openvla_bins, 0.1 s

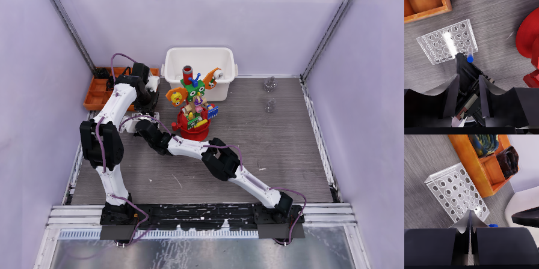R -262 -60 1077, -52 -52 68, 47 -84 -29, 0. L -235 -96 1008, 8 17 98, 97 21 -12, 33. Camera 968, 0 -49 -87

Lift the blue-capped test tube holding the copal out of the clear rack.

128 129 130 128 128 128 0 128 128 128 128 128 128 99
